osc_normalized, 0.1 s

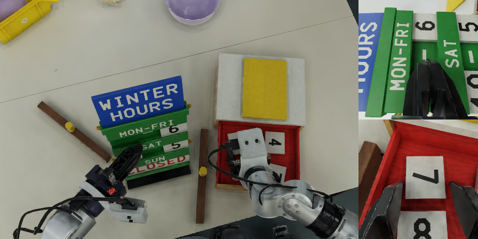R 267 -176 42, 71 -4 -71, -6 -100 0, 50. L 273 36 213, 60 -79 -13, -22 0 -98, 0. Camera 77 9 939, 30 -8 -95, -24 -97 0

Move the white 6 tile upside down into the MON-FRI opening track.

[-0.006, -0.001, 0.070, 0.000, 0.000, 0.000, -0.20, 0.000, 0.000, 0.000, 0.000, 0.000, 0.000, 1.00]
